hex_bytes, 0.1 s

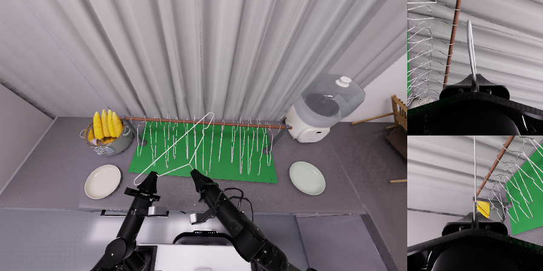R -29 457 139, -61 19 77, 30 95 0, 2. L -186 509 149, 26 -9 96, -27 -96 -1, 3. Camera 865, 0 85 53, 100 0 0

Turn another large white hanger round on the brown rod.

8067FD7FE800800800FFF80080080080080C80BFFE
